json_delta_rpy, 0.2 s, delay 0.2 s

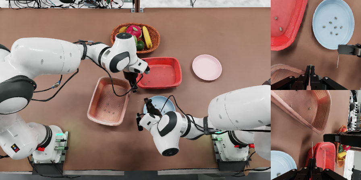R 185 -39 139, 79 23 -57, 55 15 82, 4. L 251 29 136, -36 -12 -92, -89 -27 38, 5. Camera -89 23 1049, 35 0 -94, -1 -100 0

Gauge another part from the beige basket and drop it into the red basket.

{"right": {"position": {"x": 0.3, "y": 0.1, "z": 0.8}, "grip": 0.00}, "left": {"position": {"x": 20.2, "y": -19.3, "z": -1.0}, "rotation": {"roll": 0.7, "pitch": -2.1, "yaw": 0.1}, "grip": 0.00}}
